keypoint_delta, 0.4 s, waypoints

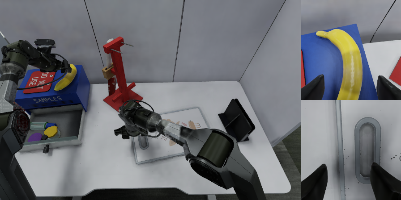R -72 631 323, -3 99 16, 98 0 20, 48. L -393 471 561, 6 81 58, 99 1 -12, 62. Camera 699, -1 78 63, 100 2 0

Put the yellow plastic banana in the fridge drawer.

R500500500496500499504500501 L508552527491500503500501495
